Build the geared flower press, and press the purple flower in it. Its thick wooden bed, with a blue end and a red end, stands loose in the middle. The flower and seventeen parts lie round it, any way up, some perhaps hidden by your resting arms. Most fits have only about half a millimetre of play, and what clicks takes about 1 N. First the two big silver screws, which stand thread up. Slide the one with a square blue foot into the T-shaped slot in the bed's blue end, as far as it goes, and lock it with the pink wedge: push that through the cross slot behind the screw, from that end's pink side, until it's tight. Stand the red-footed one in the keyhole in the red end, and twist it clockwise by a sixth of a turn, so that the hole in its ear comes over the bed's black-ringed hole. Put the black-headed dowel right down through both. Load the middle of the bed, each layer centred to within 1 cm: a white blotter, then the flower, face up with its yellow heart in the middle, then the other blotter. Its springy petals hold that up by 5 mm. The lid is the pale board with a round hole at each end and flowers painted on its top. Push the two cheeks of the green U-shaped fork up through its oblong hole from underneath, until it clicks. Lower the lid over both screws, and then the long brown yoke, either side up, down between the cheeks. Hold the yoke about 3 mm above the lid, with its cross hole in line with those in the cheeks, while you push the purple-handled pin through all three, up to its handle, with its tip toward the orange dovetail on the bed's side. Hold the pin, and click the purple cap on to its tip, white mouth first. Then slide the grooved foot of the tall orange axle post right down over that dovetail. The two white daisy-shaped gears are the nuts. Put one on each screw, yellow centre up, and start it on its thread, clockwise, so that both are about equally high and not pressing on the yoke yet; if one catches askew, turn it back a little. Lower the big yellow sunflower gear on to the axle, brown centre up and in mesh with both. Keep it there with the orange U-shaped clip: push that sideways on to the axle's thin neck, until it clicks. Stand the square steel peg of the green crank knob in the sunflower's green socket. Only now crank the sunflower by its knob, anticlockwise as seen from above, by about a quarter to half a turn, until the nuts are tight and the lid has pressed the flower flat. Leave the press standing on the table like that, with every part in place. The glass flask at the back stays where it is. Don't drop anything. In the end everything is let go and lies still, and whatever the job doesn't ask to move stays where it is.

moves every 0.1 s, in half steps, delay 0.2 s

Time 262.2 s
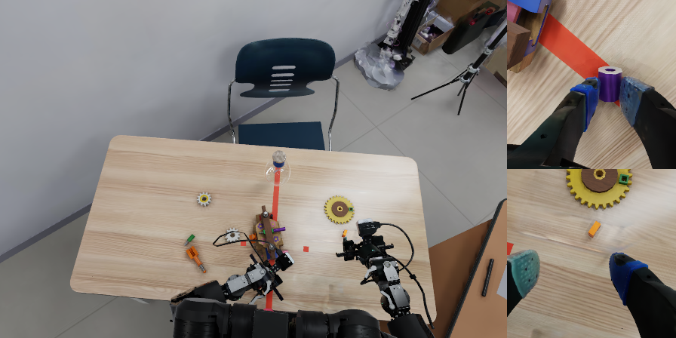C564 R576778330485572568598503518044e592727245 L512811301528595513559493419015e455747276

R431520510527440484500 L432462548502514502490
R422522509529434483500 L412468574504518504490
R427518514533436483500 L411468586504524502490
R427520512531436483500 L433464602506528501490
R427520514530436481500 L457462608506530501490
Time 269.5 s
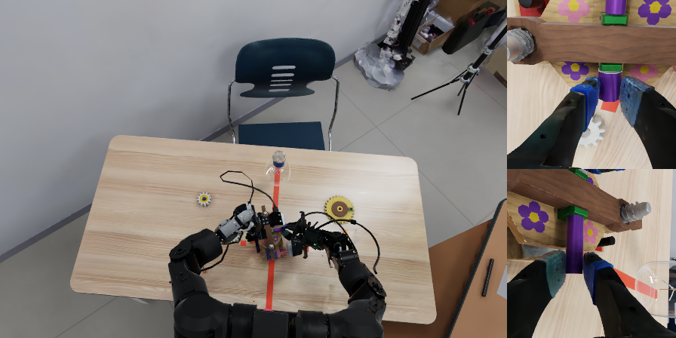C564 R524801344421551534488433573011e570739281 L501798336527596502520496402015e456733301

R496498500 L520494498499500492490
R496498500 L520494498499500492490
R496498498 L520494498499502492490
R502500502502498502490 L508498497499502492490
R509500507 L494502497499502494490
R507500505502496500526 L493502495500502496525
R506502501500498498526 L494502497500500498525
R508504499500500498518 L492504497500500502519
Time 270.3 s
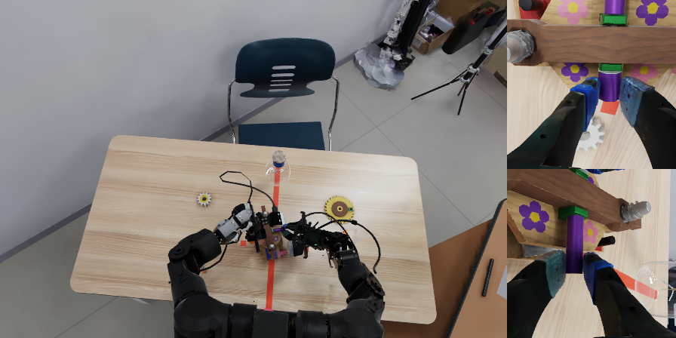C564 R524801344420549533489432572017e569739282 L502798336531595501519495402020e456733301

R510506499 L486508497
R508506499 L486506499
R506504499 L486506499
R506502499 L488506499
R506502499 L490504501
R506502501 L494502499
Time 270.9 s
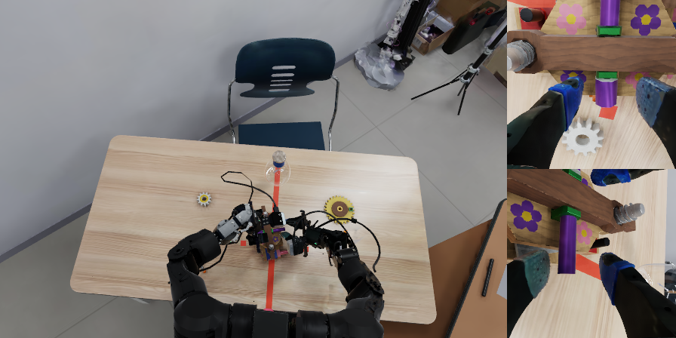C564 R524800344419549533488431572035e570739282 L503798336532595502519495402039e455733301

R518488496498504498500 L494482501502498500500
R527470490 L490462503
R539460489494516505500 L478458498516500497500
R545458490489526507500 L463466493530500495500
R555464485481538512515 L434488476542510494500
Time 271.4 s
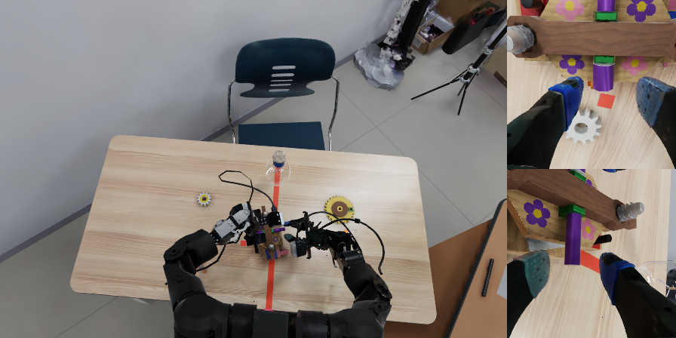C564 R528796342420550535491434575035e576738277 L500793336532594506519500402039e449731298

R563468486477550514515 L410506464550518498500
R569476482471558515508 L391520453546530502500
R570476480471560517500 L389526448543542506500
R570476480471560517500 L385526450531550511500
R570478480469560517500e508492433 L387528448520558516500e455450448
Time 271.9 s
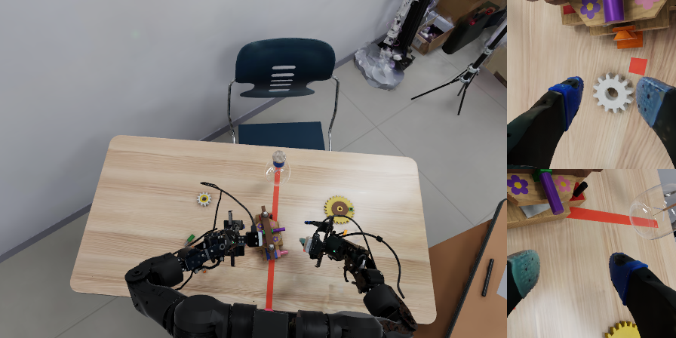C564 R544789338435550557535454581049e585736261 L482793333543581539500544410039e430725284

R571476482469560517500e501494440 L390522462506560522500e473462466
R573476484471562517500 L395520465496560524500
R573476482471560517500 L409516472484558522500
R572478480471560517500 L418514479478556524500
R573476482471560515500 L437516490478544520500
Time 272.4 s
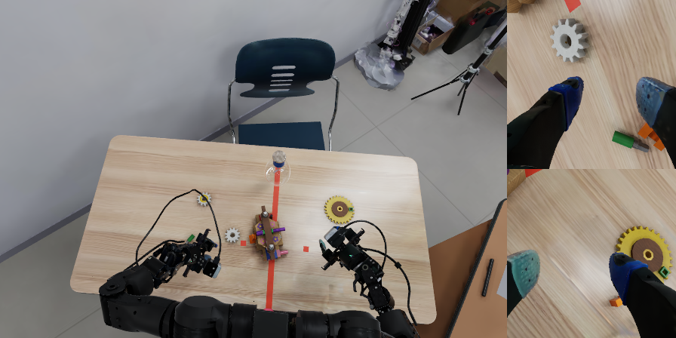C564 R561784333463561570581484557049e587734247 L458798323547587513445541427039e423716277

R570476480469558517500 L457522496479534518500
R555478487479544512500 L482522500487522511500e520534516
R540482494487532507500 L496518504494512505500e517534507
R518490496492516505500 L506514499
R506494499 L503510492
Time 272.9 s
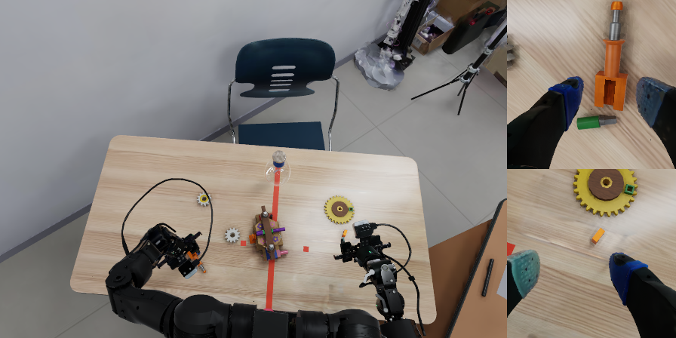C564 R576779329487573567599503516049e587732243 L447802323534593489422522441039e425718282

L506502499
L504500500
L504500500
hold
hold
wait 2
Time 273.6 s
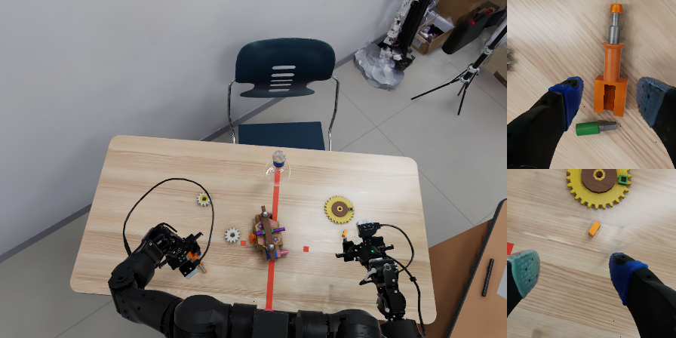C564 R576778329487573567599504514049e587732243 L447803321534593487422521441039e426720282

hold
L502506500500500500488
L502512500500502500488
L502516498498502500493
L502516498
L502516496
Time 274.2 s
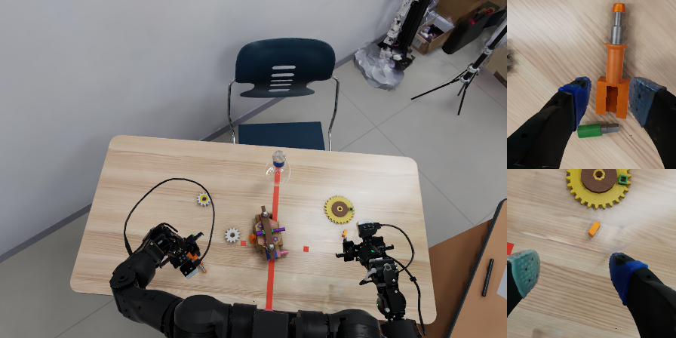C564 R576778329487573567599504514049e587732243 L447805322534593487421521442028e427721282

L502516496
L499516494
L500516496e508518495
L500516496e510518495
L504516496
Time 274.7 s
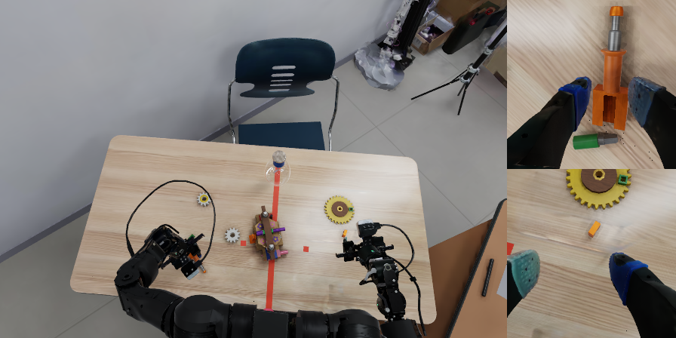C564 R576778329487573567599504514049e587732243 L447808321534593486421520443028e428723283

L504514496
L502512500
L502512500
L502508498500500498472
L502504498500500498472
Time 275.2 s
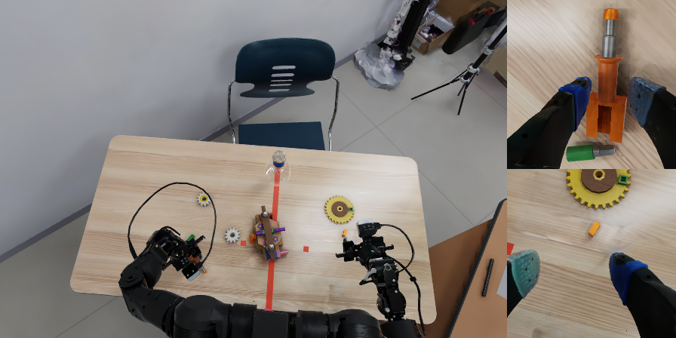C564 R576778329487573567599504514049e587732243 L448811321534593486421521442028e430726283

L498502498500500500486
L498502498500500502487
L498502498500500502487
L500500498500500500487
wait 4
R492496501511496493487 L508476501500496498490
R486490499523492486487 L516450503500494496490
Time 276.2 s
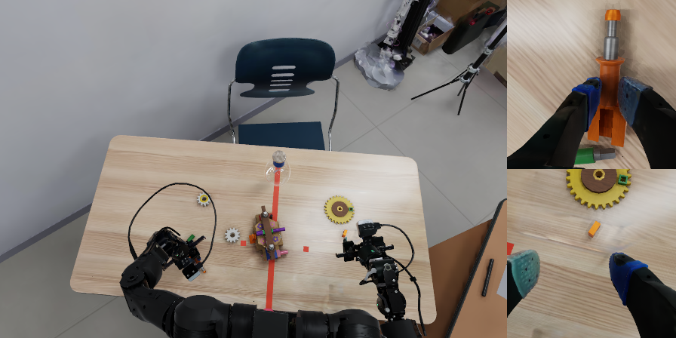C564 R576778329487573567599504514049e586732241 L448812321535593487421522442014e430725282

R470484497540484476492 L539432513503490486490
R462478497555480469500 L556426519504484480490
R455480494557474467500 L580424523506480475490
R455484490555472467500 L592424522506478471490
R461482493555470465500 L602424521505480469490
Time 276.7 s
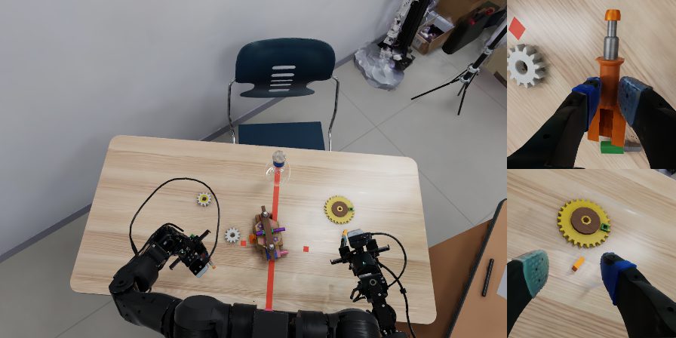C564 R571771331490542590593471523037e583732235 L460798322547588492432531433014e426722280

R463484495553468465500 L602426521503480470490
R464484497551464465500 L604424521503478468490e500500504
R464482497551462463500 L606424521505478467490e503502510
R466480499549460462500 L604422519505480469490
R466482499547460460500 L602420523505478469490
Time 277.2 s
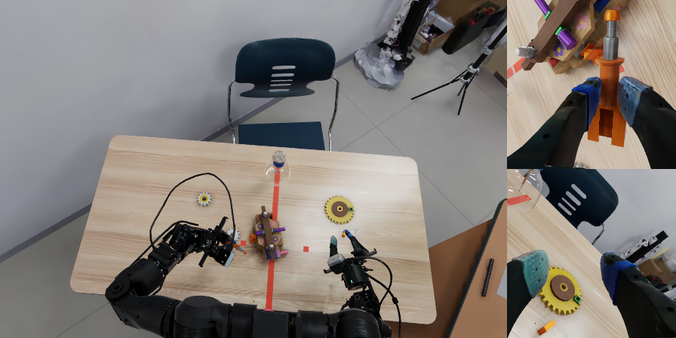C564 R562765331467499595569431523037e581734235 L485781326568573507458547422014e426723278

R468482499544458458500 L606418523505478465490
R468484499542454456500 L608422519505480465490e528526524
R468482501540452454500 L586436515504484472490e523516528
R468482501536454453500e509504551 L563450508504492482490
R470480499534454451500e510498547 L533470509503496490490
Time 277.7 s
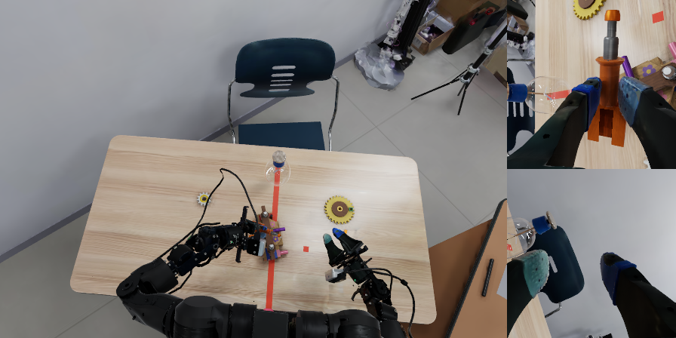C564 R553759331429484569530405509037e583736246 L509765331581554524487556418014e430728281

R472478500532454451500 L516484503501500494490
R470478501527452447500 L504492504
R468480499523452444500 L502494502e495488510
R466478497519452442500 L504494502e495486512
R468476497517452440500 L500494502
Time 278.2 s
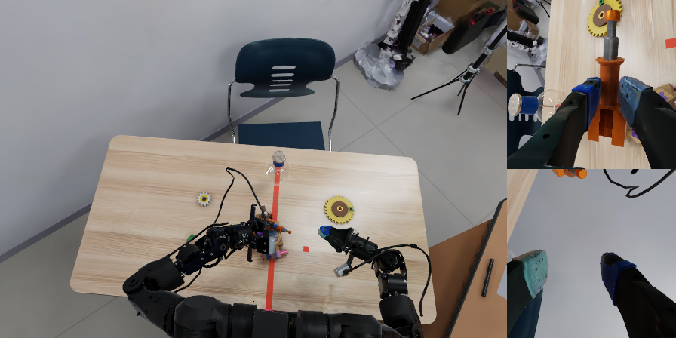C564 R545754331406511532484402487037e588733260 L514762332583549527492558419014e432729283

R468476497515456438500 L501494506
R466476499513458439500 L500498502
R464486497509464445500
R462494499506472453500e499464560
R467504495501482470500e502468542
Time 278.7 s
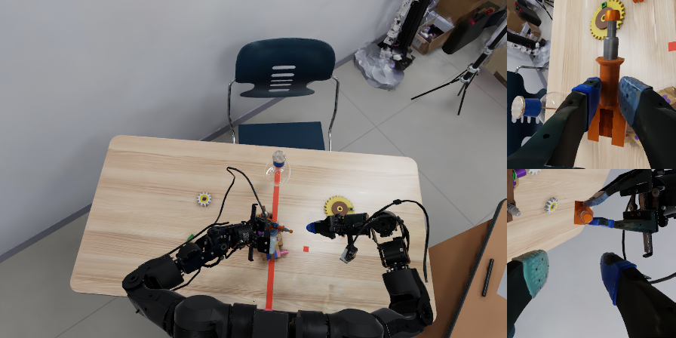C564 R537748332419558502445425463037e591726273 L514761332583549527492558419014e432728284

R478508498502490482500
R490506501501496492500 Le497490506
R494504499 Le497490506
hold
hold
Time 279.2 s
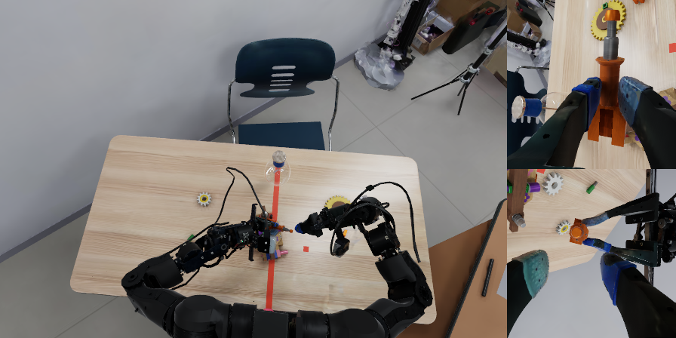C564 R532749331428570495438434458037e590722280 L514762332583549527491558419014e432727285

hold
R494510501498500500493
R490516501496500502493
R482522500494502505500
R480526500494502505500e501492506
R484524497494500505500e505484508
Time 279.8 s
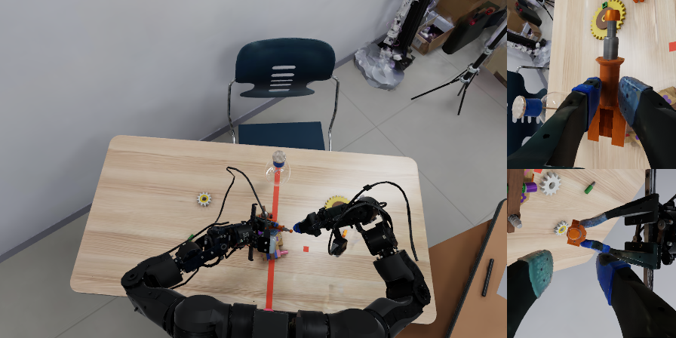C564 R529750331427569495439433458030e589723281 L514761332583549527491558419014e432726285

R490516499
R492510505498504500500
R490510503
R492510501
R492510501e505486508
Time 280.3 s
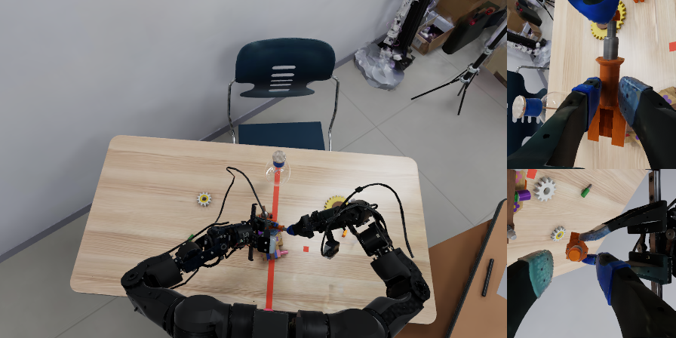C564 R525755331426567493441430460030e589722282 L514761332583549527492558419014e432726285

R490512501e505484508
R494510501
R498506502
R500502502500500500470
R500502500500500500470
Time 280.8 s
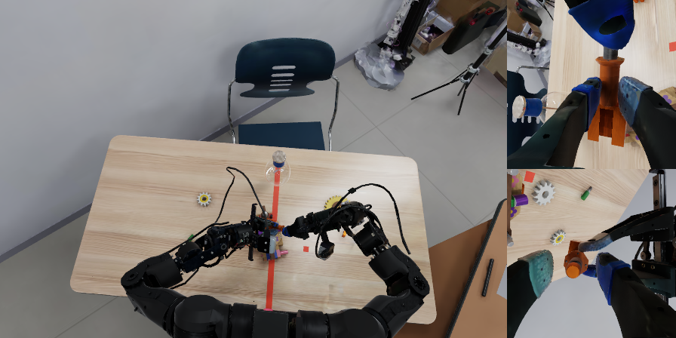C564 R523757330426567493441430461030e589721283 L514761332583549527492558419014e432726285

R500500500500500500484
R502502502500502498492
R502502502500502498492
R502502502500502500492
hold
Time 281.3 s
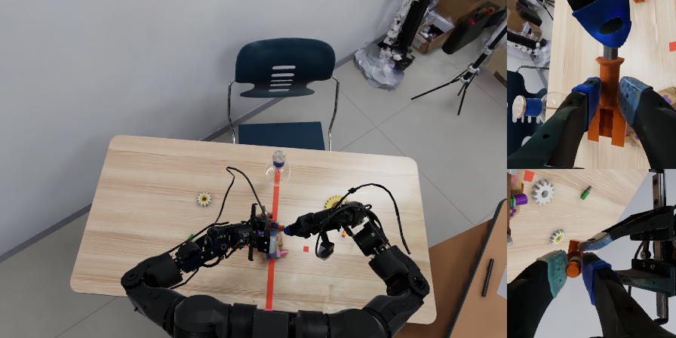C564 R523757330426566493441429461009e589721283 L514761332583549527492558419014e432726285

hold
hold
hold
L500500500500500500516
L500500500500500500516
L500500498500500500513
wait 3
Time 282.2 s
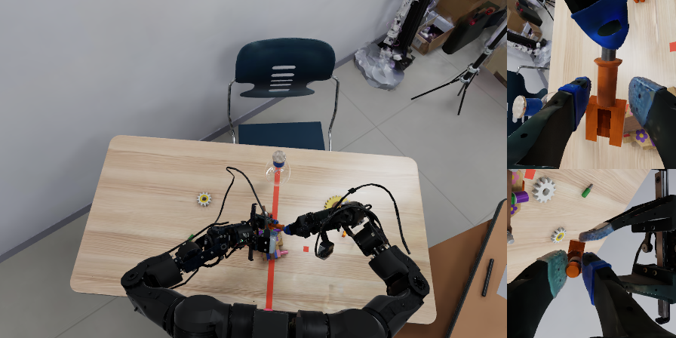C564 R523757331426567494440430461009e589721283 L514761332583549527492558419029e431726285

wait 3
L484492495
L473486490
L473488492
L465482487
L452472482
L463482489
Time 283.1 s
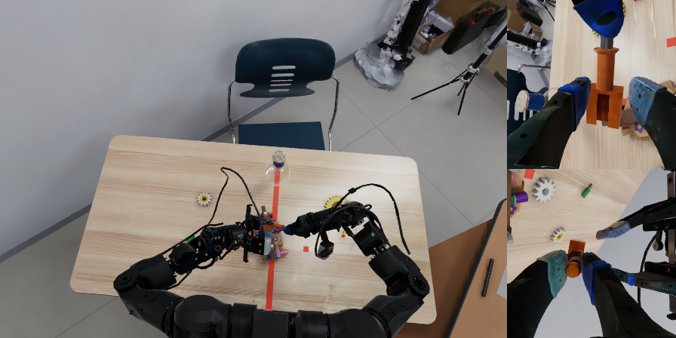C564 R523757331426566494441430461009e589721283 L509758330583549526491558419029e428722282

L482498500
hold
hold
hold
R496488502492512503492 L484490501490492497540
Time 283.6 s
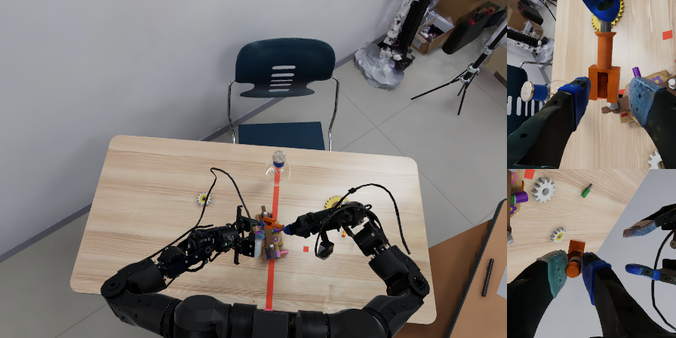C564 R523757331426566494441430461009e589721283 L504756329583549527491559419029e423717279

R492476505487524507492 L468478503480484496540
R485466507475544514492 L443468509463468491537
R479460510465558517492 L427460512450458484518
R477468508463562517492 L421472519448452484507
R474474506464562519492 L426486521446448485500
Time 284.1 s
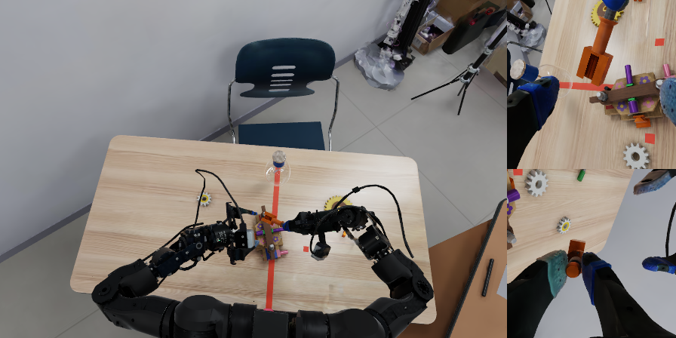C564 R521752332420560505440420495009e591722279 L496749328582548531514535407079e421711275

R474486502462562521492 L435500518444448483500
R472490504464560521492 L439510517444448483500
R472498504462562519492 L447522515442450483500
R470500503462562521492 L453530512442450481500
R472508502462562521492 L463540511442450479500
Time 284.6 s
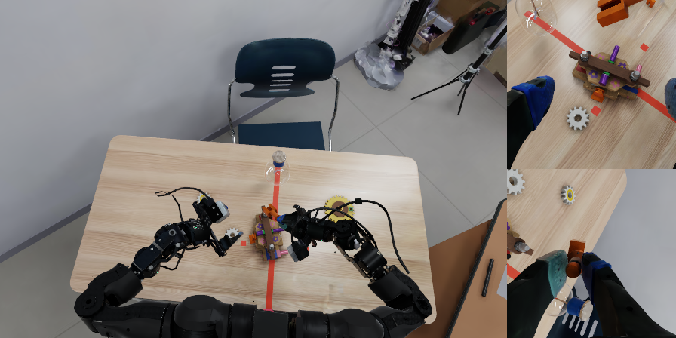C564 R516749335423553535470421553009e588729272 L483748329575553540556481420079e419705270

R474512506464562519492 L469546509442452479500
R473516508464562521492 L466570503429438468500e569692460
R473520508462564523492e434542500 L453598496412422462500e579670461
R474532506460566524492e432534504 L471606491416426459500
R472542504462562519492 L499596494433444466500
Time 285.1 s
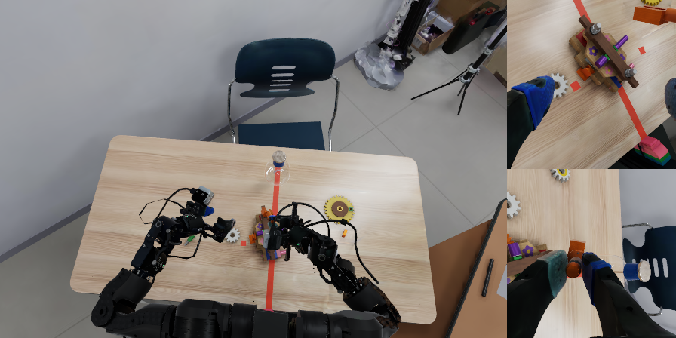C564 R511754336441557558526446580009e573742269 L476756333564564543577444469079e425722269

R468548505460562522492 L506594501442452475500
R474558504458564520492 L507598509446452477500e564558518
R476564506460564520492 L517608507448454477500e574558524
R476574506460564520492 L527612508450456474500
R480582506465556515492 L525588508464468481500
